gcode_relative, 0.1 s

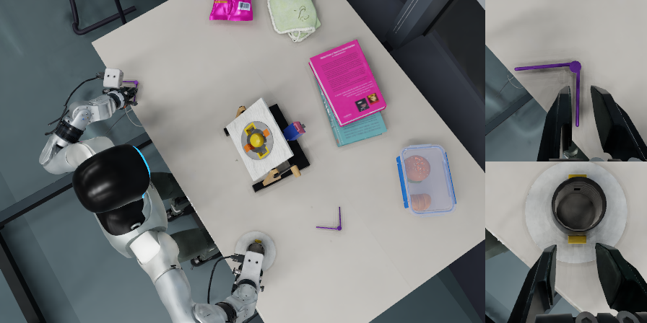R 171 -283 34, 36 36 -86, 69 -73 -2, 34. L 138 366 31, 58 39 -71, 71 -67 22, 18. Camera 157 -260 1229, 12 20 -97, 85 -53 0

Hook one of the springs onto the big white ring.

T1 G91 G1 X1.1 Y1.1 Z-2.3 A0.0 B0.0 C0.0 S32.4
T2 G91 G1 X2.3 Y1.1 Z-1.8 A0.0 B0.0 C0.0 S18.0
